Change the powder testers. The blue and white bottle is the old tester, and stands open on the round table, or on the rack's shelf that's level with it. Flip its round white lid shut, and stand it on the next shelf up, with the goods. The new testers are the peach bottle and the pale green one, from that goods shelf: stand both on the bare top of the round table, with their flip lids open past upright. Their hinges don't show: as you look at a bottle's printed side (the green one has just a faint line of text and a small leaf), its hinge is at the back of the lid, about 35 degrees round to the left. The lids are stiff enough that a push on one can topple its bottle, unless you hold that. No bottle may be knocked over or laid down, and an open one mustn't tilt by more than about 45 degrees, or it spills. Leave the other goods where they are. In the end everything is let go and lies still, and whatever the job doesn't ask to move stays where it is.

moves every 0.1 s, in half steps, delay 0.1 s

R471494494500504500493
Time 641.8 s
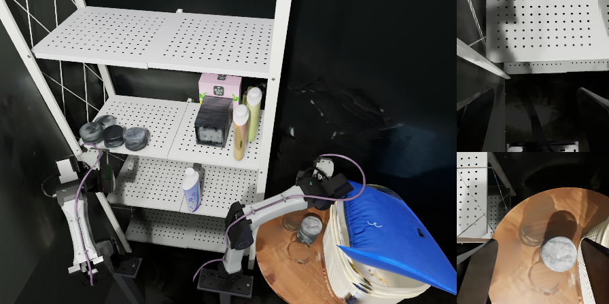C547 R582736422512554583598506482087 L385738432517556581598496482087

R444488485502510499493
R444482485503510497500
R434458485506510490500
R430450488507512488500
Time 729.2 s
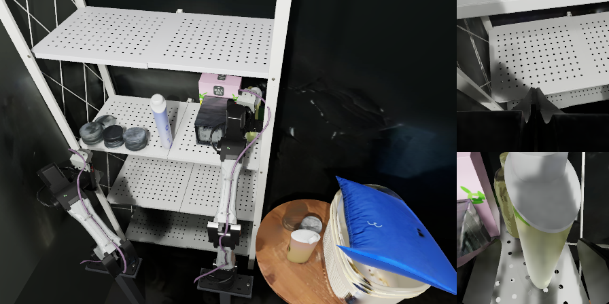C547 R526683472534507594594501466080 L385726433530528591595500469000

R511494540
R510500535
R508504529
R506502521
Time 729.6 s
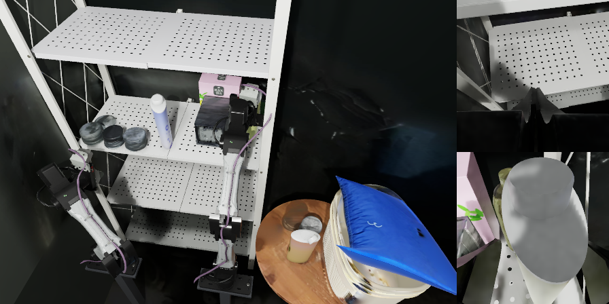C547 R528682478533506594594502467080 L385726433530528591595500469000

R505502517
R507500519
R508500521
R506504523
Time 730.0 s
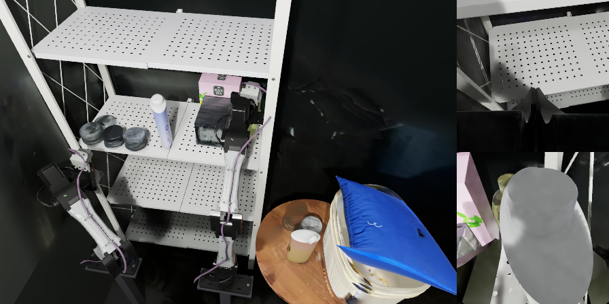C547 R529682480533505594594502467080 L385726433530528591595500469000

R505506517
R503506512
R502506506
R501504504
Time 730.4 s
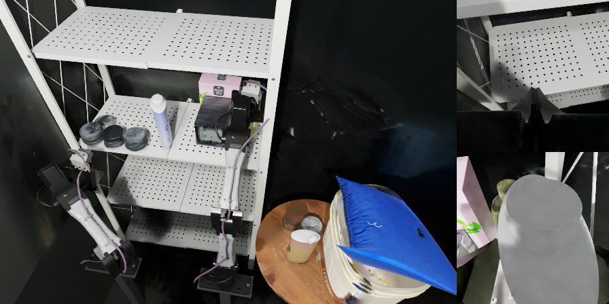C547 R530682482533505594594502467080 L385726433530528591595500469000

R501506504
R501504504
R501504504
R501504504
R501504502
hold
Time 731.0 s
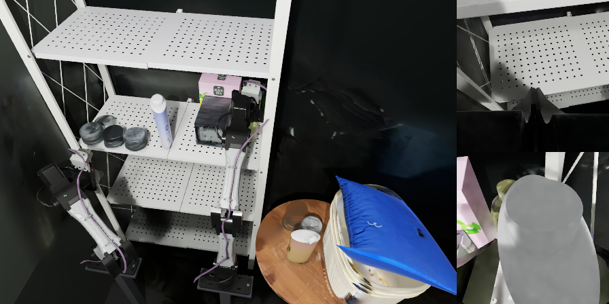C547 R530682483533505594594502467080 L385726433530528591595500469000

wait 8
R501502502498502501460
R500502500498502501460
R500502500498502501460
R499504496498500501460
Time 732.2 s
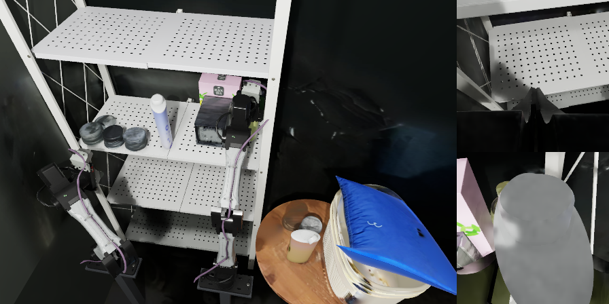C547 R530682483533505594594502467048 L385726433530528591595500469000

R499504496498500501460
R499504496498502501460
R498488494
R497472490
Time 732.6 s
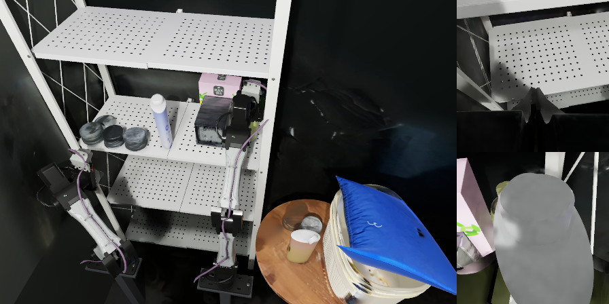C547 R530682483533505594594502467048 L385726433530528591595500469000

R496454478
R489436461
R478436429506502498490
R469438405512502499490
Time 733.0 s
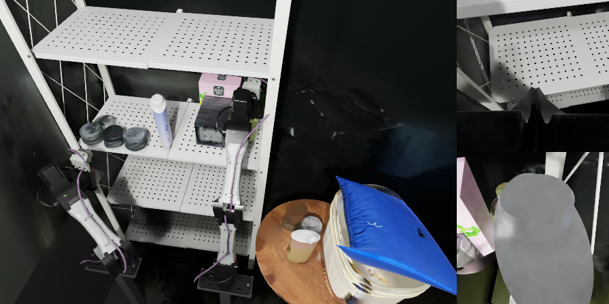C547 R530681483533512594594501467048 L385726433530528591595500469000

R464446386512500499490
R473430397520502497490
R471430398522500496490
R469430403524500497490
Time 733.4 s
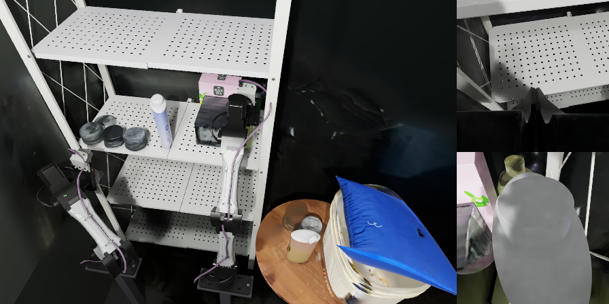C547 R525682471532517593595500468048 L385726433530528591595500469000

R460430395524496497490
R469426411526498497490
R466428408527494499490
R462430407527492499490
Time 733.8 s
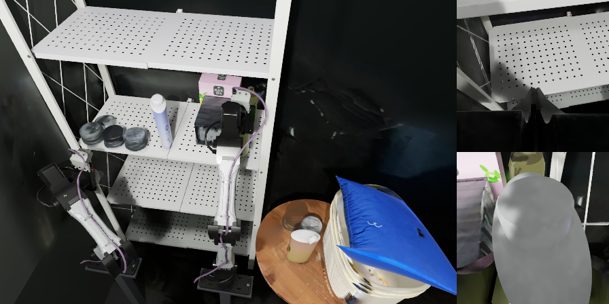C547 R519681462528517594596499471048 L385726433530528591595500469000

R451436399527488499490
R461432413527490499490
R463432413529490500490 L512500499500508500500
R459438414527488501490 L524502495501514498500
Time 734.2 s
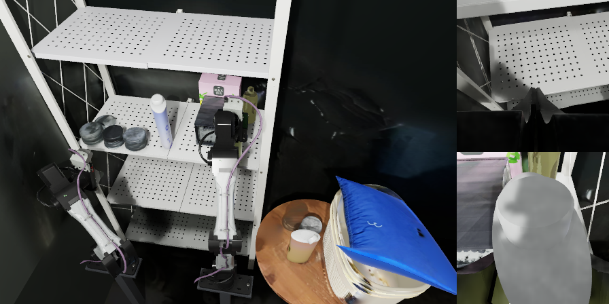C547 R511680452521517596598499478048 L385726433530528591595500469000

R448448409525482501490 L535504492501520498500
R463444425525486501490 L531504493501518496500
R468442422528488503490 L543506490501522496500
R463444419526488503490 L551508488501528496500
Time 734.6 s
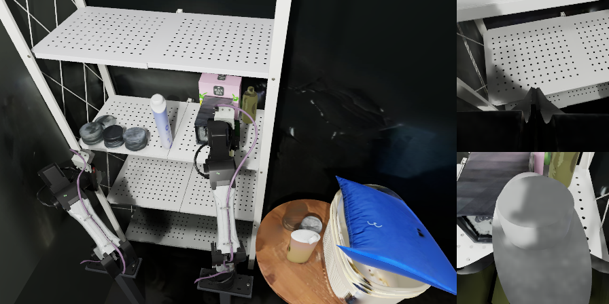C547 R503681443511516598599499489048 L388726433535527590593500464000

R451452412524482504490 L562510485500532494500
R471450427524490506490 L548508487501526496500
R481460426525492508490 L550508484502526493500
R480472427523490508490 L553506483502530493500
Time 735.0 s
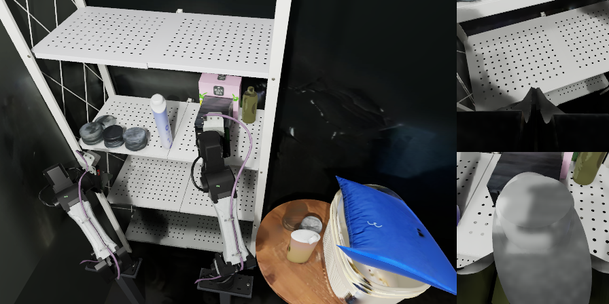C547 R493681435500515599600498501048 L394727431546526585588499453000

R464482423521484509490 L564508482502536493500
R474494437522482512490 L567506481503538495500
R491510455523486514490 L564504484505536495500
R500522471523488516490 L559500488507534494500
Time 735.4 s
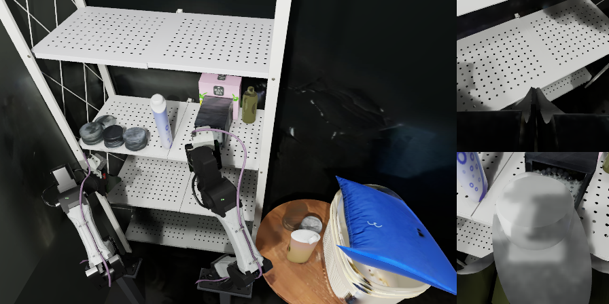C547 R484689425485518597599496515048 L403729428561525575578497438000

R495486483528490519490 L538494496507522496500
R485474490533484522490 L536492496507520496500
R482476495536480525490 L540492495507522496500
R480498495534476524490 L550496492507528496500
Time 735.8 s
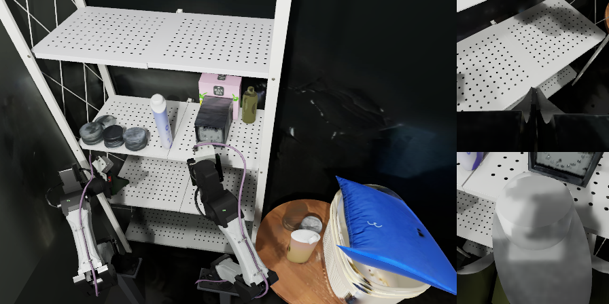C547 R483704423481522596598497521048 L412730426574522564566496425000

R483476490533478520490 L535494499505518496500
R473468491537474521490 L532494503505516496500
R467466493541470520490 L536496502508518498500
R469490494538468518490 L546498500508524498500
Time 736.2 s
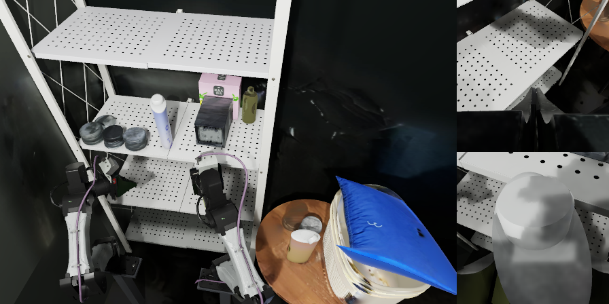C547 R482716423472523593596502528048 L419731424583519552554494416000

R475468492538474516490 L532494503508514498500
R467464493539472514490 L531492506510512497500
R463464494543468513490 L537494504509516495500
R463484494543466513490 L548496499509522495500
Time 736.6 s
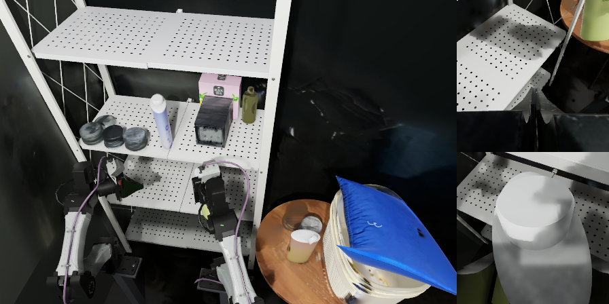C547 R480726423464525590593506535048 L425732422589518543544494410000

R473470493542474509490 L533492505508514498500
R469468492544470508490 L534490509509514495500
R465466495548468507490 L539494512507516496500
R466484497546466508490 L550500509505522496500
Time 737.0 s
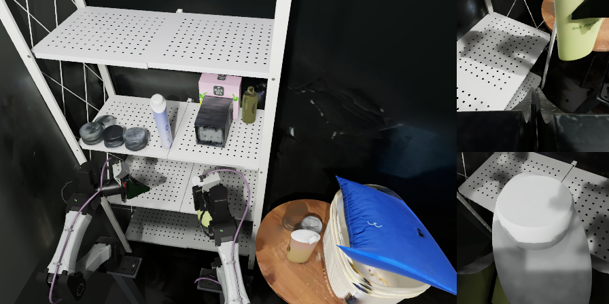C547 R477738422455524586589511544048 L431732419594515531532496405000

R472470495543472505490 L539500512503516497500
R469468494545470504490 L539498512505514496500
R467470495547468504490 L542498509507516494500
R468488497546468502490 L551498504507522494500
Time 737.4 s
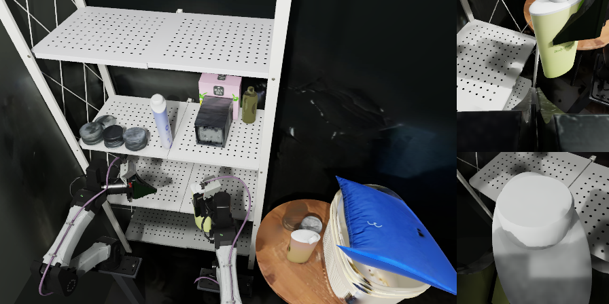C547 R474749422444521581583514554048 L439733418598513517517496402000

R471480494542472501490 L540498510505516495500
R474468495544474500490 L536494511507514494500
R477456498546478502490 L533494505507514494500
R481458499546480502490 L534494501507514494500
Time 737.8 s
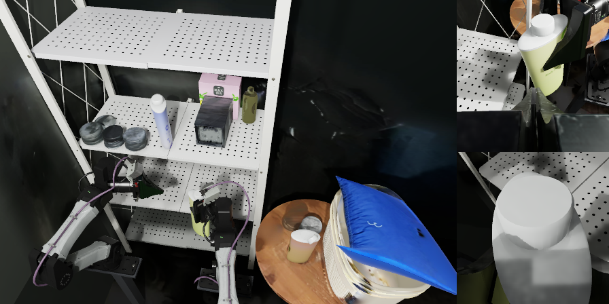C547 R471757422438520575578516560048 L444734418599512509509497400000

R483460499544480500490 L529494500505514495500
R485456498541482499490 L525494501503512497500
R485450498541484499490 L521494500503510497500
R485450498541486499490 L520494498503510497500
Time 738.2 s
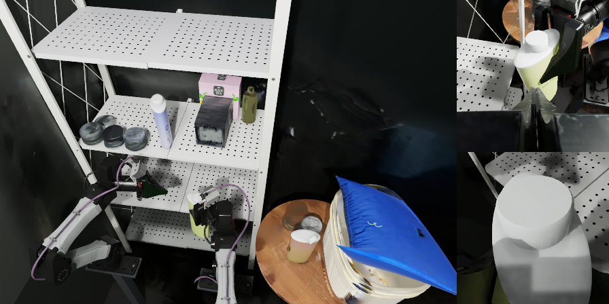C547 R470762421433517572574516565048 L447735418599511503503497400000

R487454499539486497490 L518490499505508495500
R487456499537488498490 L518490499507510494500
R489456499537488498490 L518492499505510495500
R492452500537490498490 L516496500503508497500
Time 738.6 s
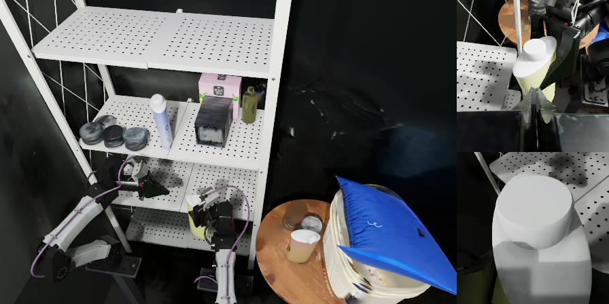C547 R468763421431516570572516568048 L449735417599510500500499400000

R492448500537490498490 L515498500
R494444502537492498490 L511496501
R494442502537494498490 L509496502
R496446501535494499490 L509496502
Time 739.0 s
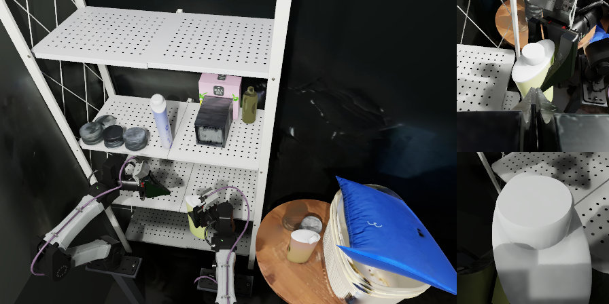C547 R468764421429514569571515569048 L450735417599510498498499400000

R496448501532494497490 L509496502
R496452501531494498490 L507496502
R497458503526496497490 L505496503
R499468504518498499490 L502498501
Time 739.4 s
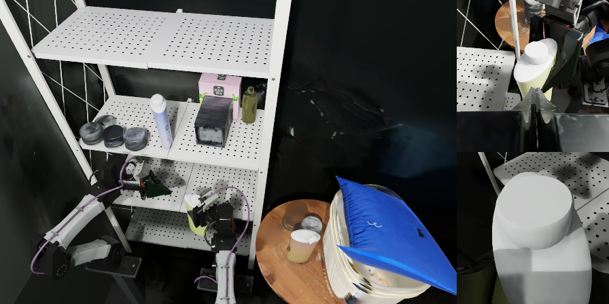C547 R467760421428510569569509571048 L450734417599509497497500400000

R501478504512500499490
R501488504506500500490
R501494502
R501496502
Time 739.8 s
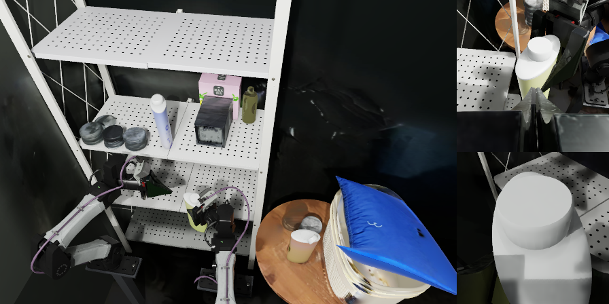C547 R467757421427505568568504573048 L451734417600509497497500400000

hold
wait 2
L525498485
L549498468500496500500
L545498475501494502500
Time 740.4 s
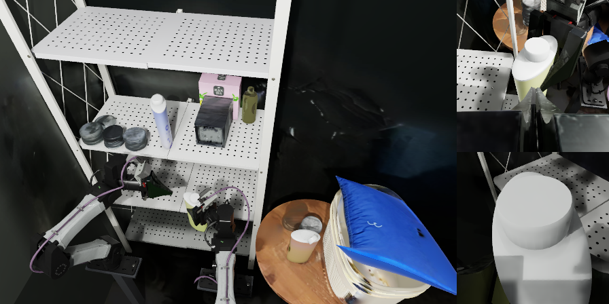C547 R467757421427505568568504573048 L453734415599509494494499400000

L549500488502484501500
L551494496504478501500
L560492485504480499500
L548492499504480499500
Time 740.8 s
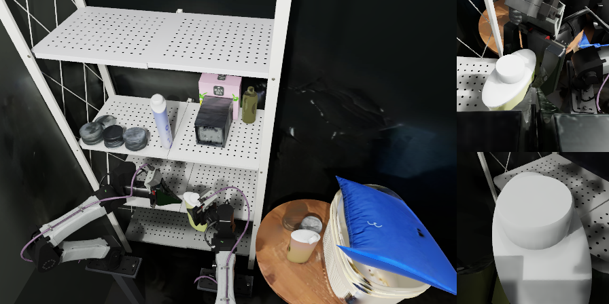C547 R467757421427505568568504573048 L462735406599511490490499400000

L539500520503478497500
L533506528505480496500
L530510527505484495500
L526508518505488495500
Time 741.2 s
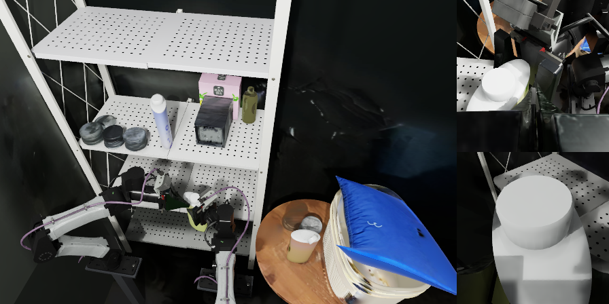C547 R467757421427505568568504573048 L469738404599513495495499400000

L522504519505488495500
L519498515505490495500
L518498514505492495500
L516502514505492495500
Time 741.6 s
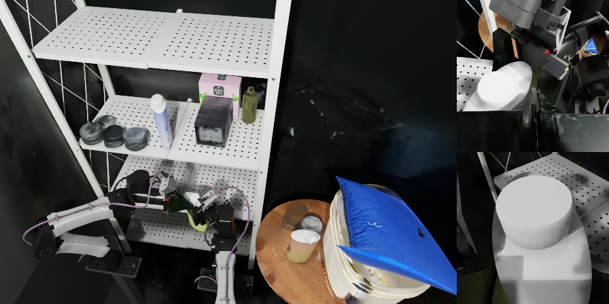C547 R467757421427505568568504573048 L472740405599513496496499400000

L516504512505492495500
L515504510503492495500
L511502509503494497500
L508502506
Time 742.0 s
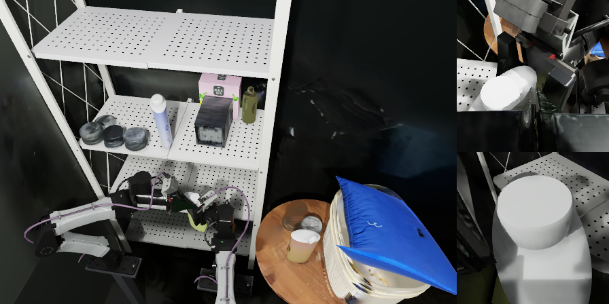C547 R467757421428505569569504572048 L474740406599511499499501400000

L505502505
L503502503
L503502503
L503502503
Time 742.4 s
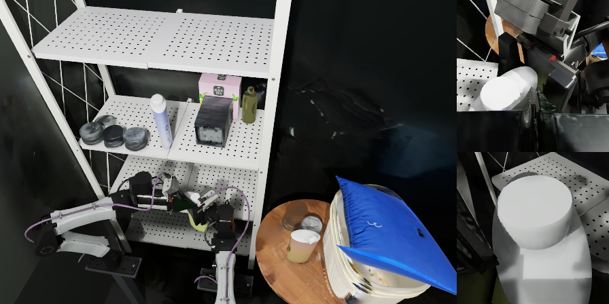C547 R468757422428505569569504572048 L474741406599511500500501400000

L503502503
hold
hold
hold
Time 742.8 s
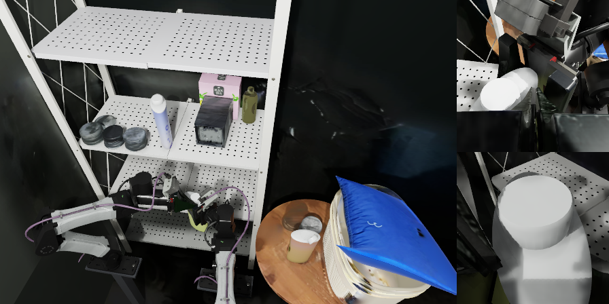C547 R468757422428505569569504572048 L475741406599511500500501400000

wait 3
L499502511
L500502521
L501502525
L499500525
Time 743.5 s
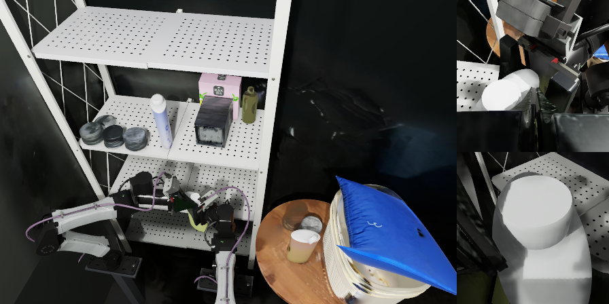C547 R468757422428505569569504572048 L475741407599510500499501400000

L498494521
R500494500 L496490522
R500494500 L496484522
R500494500 L496476522
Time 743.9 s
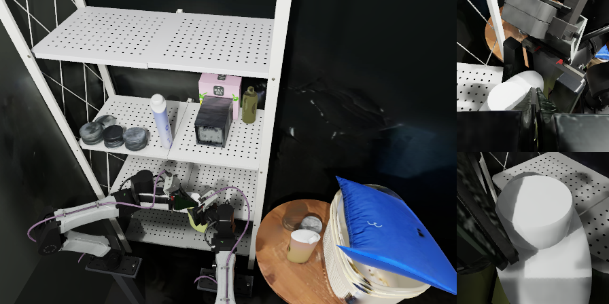C547 R467758421428506569569505572048 L475741408600510498498501400000

R498494501 L496470524
R498496501 L496464530
L496462538
L495460547504492499500
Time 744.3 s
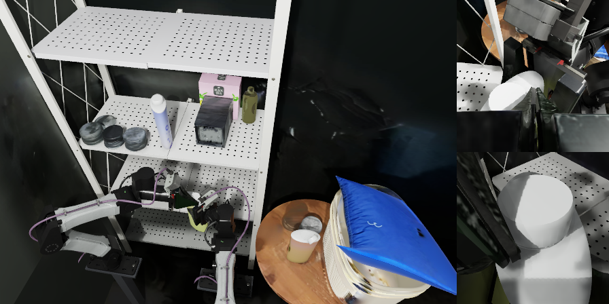C547 R468757422428505569570504572048 L476740408599512494495499400000

L494460554505490496500
R498504499 L494458562505488496500
R497504497 L494446560507484496500
R497504497 L495430557509480495500
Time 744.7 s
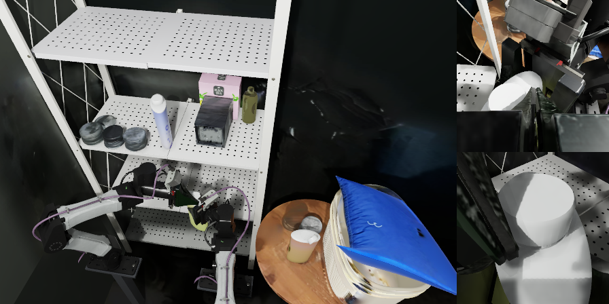C547 R468756422429505570570504571048 L476739409598513488489495401000

R496504495 L493426543513476494500
R495504495 L493434527513476494500
R498504499 L491470507508480498500
R502504501 L489492491506486500500
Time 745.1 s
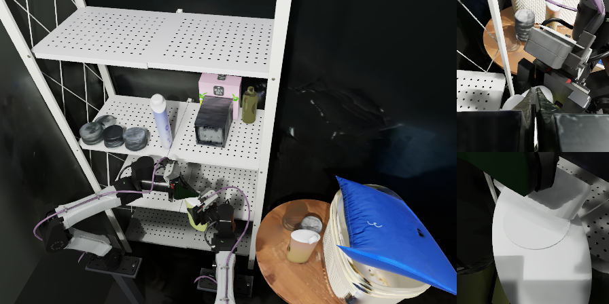C547 R467756421427504568568504573048 L477731412599510495495499400000

R505504503 L487500485504490501500
R506504507499506498490 L485502490502492501500
R507506509498508499490 L487504497502492501500
R507506509498508499490 L488504501504494499500
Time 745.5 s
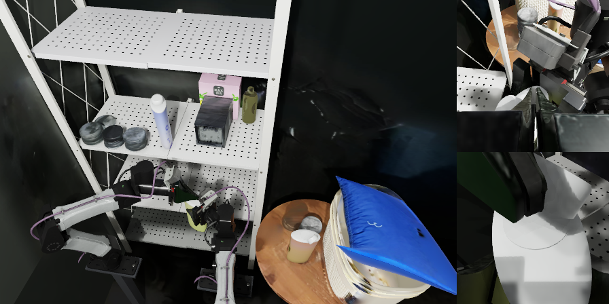C547 R466756421426504567567504574048 L476732410599511498498499400000

R508504506500508500490 L487506499
R507504504 L488504501
R505506503 L490498503505496495500
R503508503 L492490502506498492500
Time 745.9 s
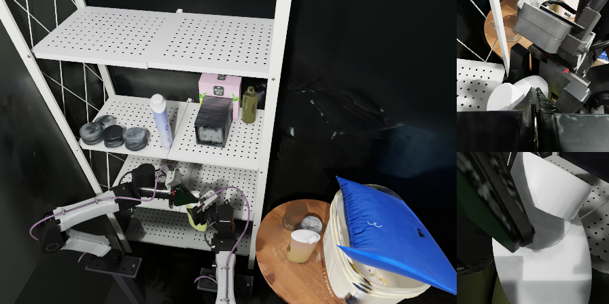C547 R467756421427504568569503573048 L476738409599515498499497400000

R502510501 L493478504508498492500
R500508500 L492474502508498492500
R500508500 L492474502506498492500
R500510500 L492474502506498492500
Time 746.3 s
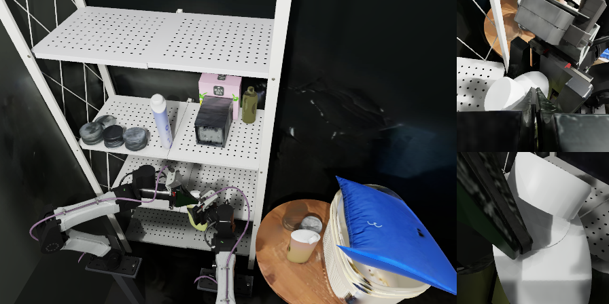C547 R467756422428504569570503572048 L476739409599514498499498400000

R499508498 L492474502506498492500
R499506498 L492474502508498492500
R499506498 L494476502506498492500
R500504500 L497482503505498495500
L499492502
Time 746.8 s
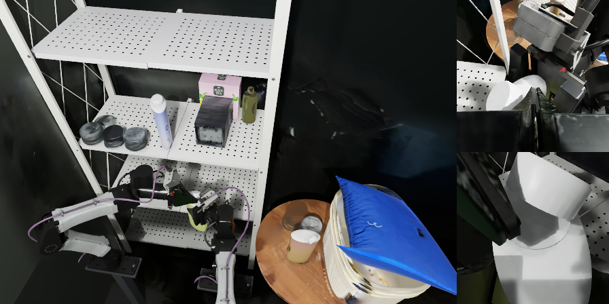C547 R467757422428504569570504572048 L475736409599512499499499400000

hold
hold
hold
hold
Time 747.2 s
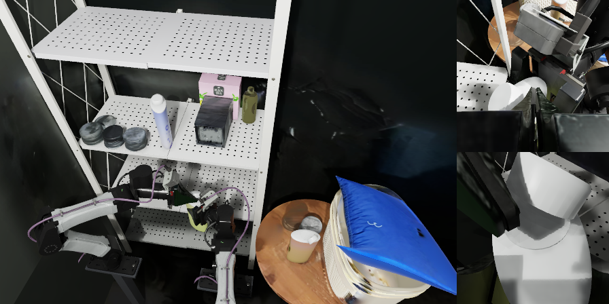C547 R467757422428505569570504572048 L475736409599511500500500400000

L499508498
L498518494
L499526496
L500526500
L502514508
L504504513
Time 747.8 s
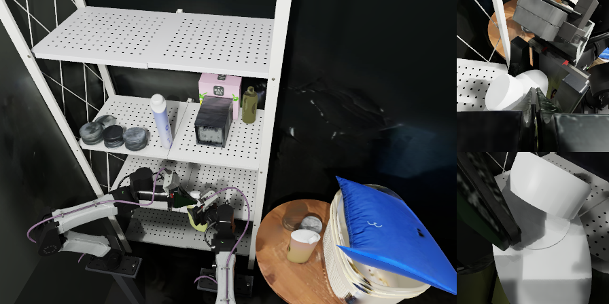C547 R467757422428505569570504572048 L474739409599511500500500400000

L503500518
L503500524
L505498526
L506494529
